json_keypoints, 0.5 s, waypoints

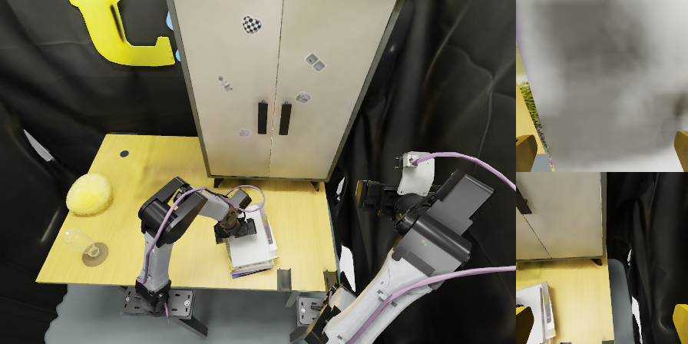R 188 -305 619, 83 -1 -56, -1 -100 0, 94. L 253 48 130, 3 -19 -98, 26 -95 19, 94. Camera -140 -31 1123, 57 2 -82, 5 -100 2
{"right": {"points": [89.0, -303.5, 686.1, 188.9, -247.6, 618.6, 187.7, -362.0, 619.0]}, "left": {"points": [248.9, 70.3, 247.5, 267.3, -6.5, 140.7, 238.2, 101.5, 118.8]}}

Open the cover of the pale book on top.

{"right": {"points": [88.9, -303.5, 686.1, 188.9, -247.5, 618.6, 187.7, -361.9, 619.0]}, "left": {"points": [256.0, 45.9, 246.6, 274.3, -31.4, 140.0, 245.4, 77.0, 117.8]}}
